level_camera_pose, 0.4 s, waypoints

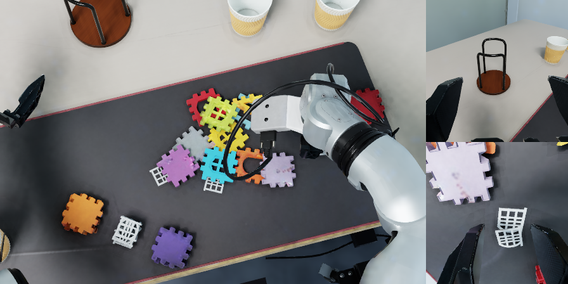R 145 892 307, 0 100 -1, 9 1 100, 41. L -266 745 358, 46 15 87, 88 0 -47, 82. Camera 929, 0 95 32, 100 0 0
R536723327500600499509501600041 L433686339546515587588500453082

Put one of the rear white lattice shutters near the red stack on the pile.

R538724327501600499509501600041
